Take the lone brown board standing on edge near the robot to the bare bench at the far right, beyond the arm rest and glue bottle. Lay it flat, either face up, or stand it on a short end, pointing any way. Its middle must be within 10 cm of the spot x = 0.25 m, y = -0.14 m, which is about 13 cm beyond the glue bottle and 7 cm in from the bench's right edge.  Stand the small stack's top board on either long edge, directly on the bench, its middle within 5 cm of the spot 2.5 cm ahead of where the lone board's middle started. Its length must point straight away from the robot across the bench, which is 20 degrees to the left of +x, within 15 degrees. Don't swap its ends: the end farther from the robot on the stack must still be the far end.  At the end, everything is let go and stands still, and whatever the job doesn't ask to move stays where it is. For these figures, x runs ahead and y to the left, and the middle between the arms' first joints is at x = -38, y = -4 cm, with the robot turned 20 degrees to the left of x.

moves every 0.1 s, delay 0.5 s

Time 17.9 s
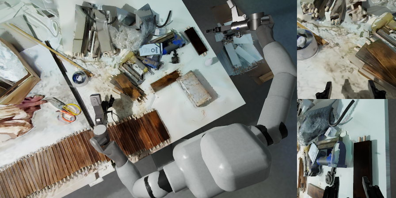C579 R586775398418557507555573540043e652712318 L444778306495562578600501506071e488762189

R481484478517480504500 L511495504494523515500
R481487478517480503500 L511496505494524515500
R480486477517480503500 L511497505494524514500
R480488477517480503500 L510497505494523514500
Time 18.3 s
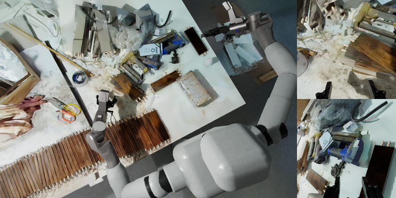C579 R579768390415553498538562569042e654709317 L450776308507568573595518473071e474753186

R478488476517480503500 L511497505495524515500e471467515
R478490476517480503500 L511497505495524515500e473467517
R478490476517479503500 L509499504494523515500
R479492476517480502500 L511499505494524514500
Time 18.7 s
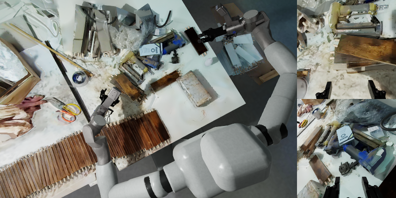C579 R572762381415551487512543589042e655708317 L455774310516576563574532441071e460742189

R478492476517480502500 L512499507495524514500e488485527
R478493476517479502500 L513500508495524514500e490484527
R478493475517479502500 L510502505495523515500
R478494475517480502500 L512502507495523514500
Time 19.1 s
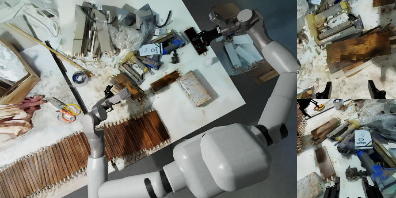C579 R563758372418552475483519597042e654706318 L460774311519585550541539418071e451732197

R478495475517480502500 L514503507495524513500
R478496475517480502500 L511503506495524514500
R478496475518479502500 L511505506494524514500e493469530
R478497476517480502500e488486506 L511506506494524515500
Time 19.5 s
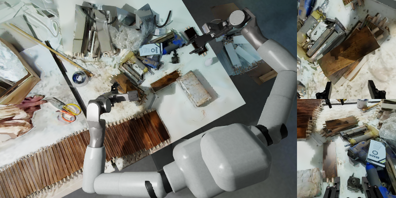C579 R555755362425558466455494589042e650704320 L465775313516592536502536407071e447726207

R478498477516481502500e487485506 L510506506495523515500
R483500479515483501500 L510507505496521512500
R484498481513485501500 L509507505496519511500
R486499484511487501500 L507506504496515510500e504483522
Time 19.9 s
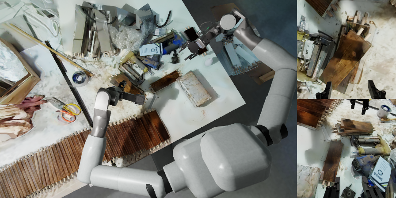C579 R547754353434565462433472568042e647702322 L471777315509597524464526410071e445718219

R487499485510488501500 L507505503497513509500
R490500488508491501500e492487502 L504504503498511507500
R492499490506492501500e493486502 L504504502497509505500
R498500495504496499500 L502502502498504503500e502487509
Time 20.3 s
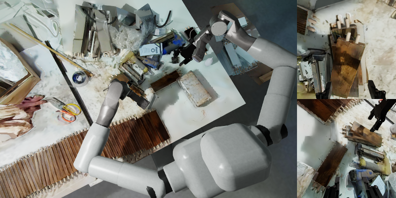C579 R540754345442572462420459543042e642698324 L475780317497598517435511425071e445711229

R499500499 Le500489504
R500500500 L498499501
hold
hold
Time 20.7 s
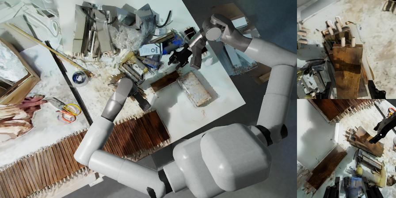C579 R535754340446575462416453527042e640695324 L478782317490598514423501437071e446707235

hold
hold
L500506500
L500512501
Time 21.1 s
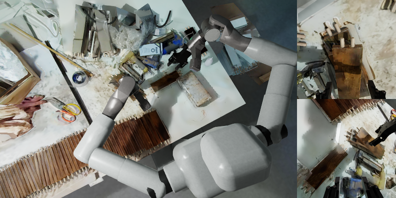C579 R535753339446576463416453526042e639694325 L478782318489598514422500437071e447705237

L500516500
L500516500e501490505
L500514500e501486506
L496510501
L498508501
L499507501
L500505500500500500460e501489504
